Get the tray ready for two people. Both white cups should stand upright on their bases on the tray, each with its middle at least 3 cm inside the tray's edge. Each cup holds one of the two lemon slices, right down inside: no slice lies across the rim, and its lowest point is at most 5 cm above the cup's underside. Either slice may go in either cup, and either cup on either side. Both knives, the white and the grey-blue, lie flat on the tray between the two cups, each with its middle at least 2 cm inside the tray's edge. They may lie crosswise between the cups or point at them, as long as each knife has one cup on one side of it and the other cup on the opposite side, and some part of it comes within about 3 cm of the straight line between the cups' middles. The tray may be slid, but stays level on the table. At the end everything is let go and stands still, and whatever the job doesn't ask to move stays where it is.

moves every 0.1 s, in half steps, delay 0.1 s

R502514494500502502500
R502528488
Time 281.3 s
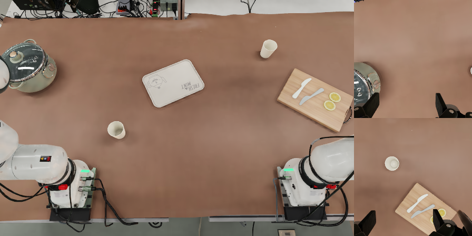C568 R651646433503600502600497508090e640596315 L379666435496600502598505481089e376596313

R507568470500514504500
R511602452500524506500
R515640426500536506490
R516662404502544506490
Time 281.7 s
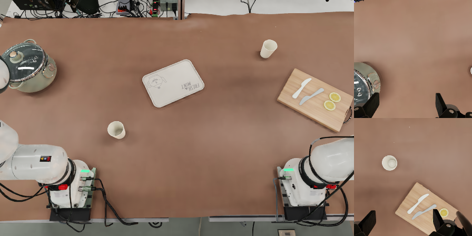C568 R653656432502600501600498502090e641595313 L379666435496600502598505481089e376596313

R514672390502548504481
R512674382502550504490
R512674382504552502482
R514672386504552502491
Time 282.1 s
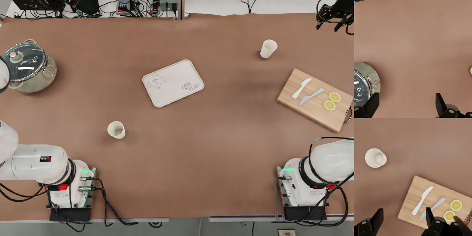C568 R656683421501600499598499479071e641592306 L379666435496600502598505481089e376596313

R514672390504552500483
R516670394504552500491
R516668398504550500489
R518668402502550500500
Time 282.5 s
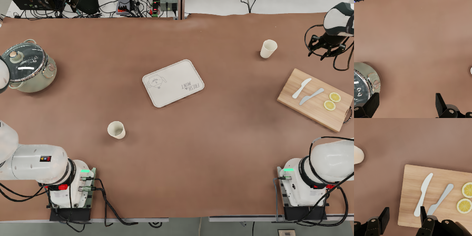C568 R658711408501600499589499455053e642591302 L379666435496600502598505481089e376596313

R517656414502546500500
R517648426502542500500
R513614450502530502500
R509582466502522502500
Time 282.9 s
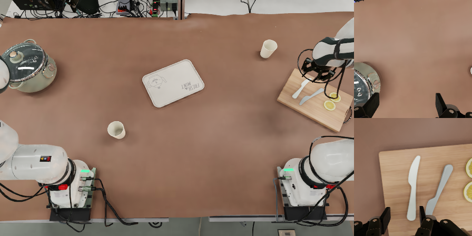C568 R661734394501600499578498438050e643592306 L379666435496600502598505481089e376596313

R504544486502514502500
R500516496502510502500
R498500502504508502500
R498494502504506502500
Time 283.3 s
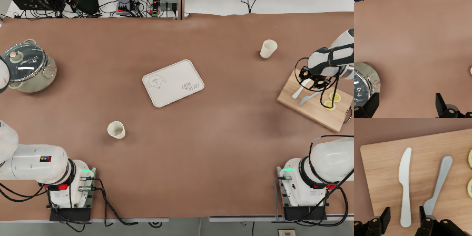C568 R662743391501600498575498434050e643594311 L379666435496600502598505481089e376596313

R498494502504506502500
R498494500504506502500
R498494500
R498496498
